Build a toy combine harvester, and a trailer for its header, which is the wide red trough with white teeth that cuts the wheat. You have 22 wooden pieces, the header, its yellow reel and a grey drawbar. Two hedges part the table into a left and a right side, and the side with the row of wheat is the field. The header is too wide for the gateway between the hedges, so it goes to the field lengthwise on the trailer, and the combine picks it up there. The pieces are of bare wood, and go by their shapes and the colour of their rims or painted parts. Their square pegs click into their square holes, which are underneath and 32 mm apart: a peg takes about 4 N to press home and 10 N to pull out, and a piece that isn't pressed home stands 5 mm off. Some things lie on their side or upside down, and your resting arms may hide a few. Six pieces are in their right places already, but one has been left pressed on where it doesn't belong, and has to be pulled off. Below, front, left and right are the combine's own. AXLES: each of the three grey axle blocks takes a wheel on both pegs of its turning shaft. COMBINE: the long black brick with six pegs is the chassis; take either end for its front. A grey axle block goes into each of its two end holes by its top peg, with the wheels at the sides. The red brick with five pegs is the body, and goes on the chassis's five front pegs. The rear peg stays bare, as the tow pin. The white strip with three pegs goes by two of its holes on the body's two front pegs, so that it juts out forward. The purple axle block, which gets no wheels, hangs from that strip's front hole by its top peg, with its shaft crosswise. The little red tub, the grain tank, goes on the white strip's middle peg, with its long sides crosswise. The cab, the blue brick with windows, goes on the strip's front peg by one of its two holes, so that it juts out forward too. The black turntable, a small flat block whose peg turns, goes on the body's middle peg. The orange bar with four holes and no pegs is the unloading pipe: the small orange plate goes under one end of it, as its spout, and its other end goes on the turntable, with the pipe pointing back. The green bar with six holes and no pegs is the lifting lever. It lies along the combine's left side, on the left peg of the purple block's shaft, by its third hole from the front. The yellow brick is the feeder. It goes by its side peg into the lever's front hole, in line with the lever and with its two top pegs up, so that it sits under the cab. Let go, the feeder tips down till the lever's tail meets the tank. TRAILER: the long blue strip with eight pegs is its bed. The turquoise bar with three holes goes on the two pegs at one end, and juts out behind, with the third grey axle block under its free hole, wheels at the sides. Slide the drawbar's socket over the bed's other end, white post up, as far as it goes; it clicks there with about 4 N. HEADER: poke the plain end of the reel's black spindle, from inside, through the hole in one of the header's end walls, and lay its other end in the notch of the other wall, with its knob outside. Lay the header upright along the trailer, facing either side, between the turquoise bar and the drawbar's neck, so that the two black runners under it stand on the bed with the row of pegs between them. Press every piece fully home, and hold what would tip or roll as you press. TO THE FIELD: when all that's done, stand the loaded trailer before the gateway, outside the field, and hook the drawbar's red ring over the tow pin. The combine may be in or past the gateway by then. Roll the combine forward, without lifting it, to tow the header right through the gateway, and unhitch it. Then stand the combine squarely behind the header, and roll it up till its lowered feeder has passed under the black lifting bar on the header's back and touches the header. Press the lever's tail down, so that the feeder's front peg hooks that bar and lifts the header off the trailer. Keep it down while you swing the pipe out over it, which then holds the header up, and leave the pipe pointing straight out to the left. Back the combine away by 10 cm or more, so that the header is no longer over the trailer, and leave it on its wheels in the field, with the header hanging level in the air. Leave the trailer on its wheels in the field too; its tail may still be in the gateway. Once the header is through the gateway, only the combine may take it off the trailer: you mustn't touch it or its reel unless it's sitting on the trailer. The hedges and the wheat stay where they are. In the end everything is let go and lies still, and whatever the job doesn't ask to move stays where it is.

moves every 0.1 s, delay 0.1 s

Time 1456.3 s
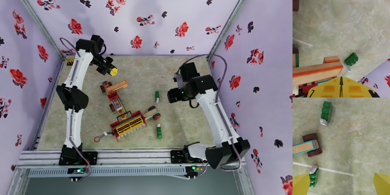C561 R544672349491595531597502525075 L457682394552585503560461570000

R502504499 L499505499
R501503500 L499505499
R500503500 L499505499
R500503500 L499505499
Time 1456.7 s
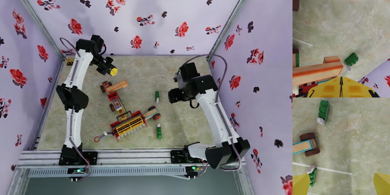C561 R544672349492595531597500524075 L457682394552585503560461570000

R500503500 L499505500
R500503500 L499505500
R500503500 L499505500
R500503500 L499505500
R500502500 L499505500
R499502500 L499505500
R499502501 L499504500
R499502501 L499504500
R499502501 L499503499
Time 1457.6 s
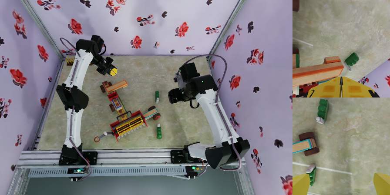C561 R545673349493595530597500524075 L457682394552585503560461569000

R499502501 L499503499
R499502501 L499503499
R499502501 L499503499
R499502501 L499503499
L499503499
L499503499
L500503499
L500503499
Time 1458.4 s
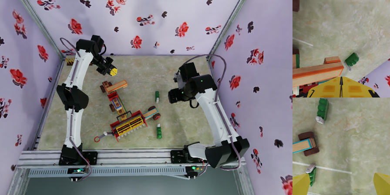C561 R545673349493595530597500524075 L457682394552585503560461569000

L499503499
L506505493499501506500
L513507487499503511500
L518504475500504516540
L521500463501505520540
L515494466501503518540
L509479469508502517518
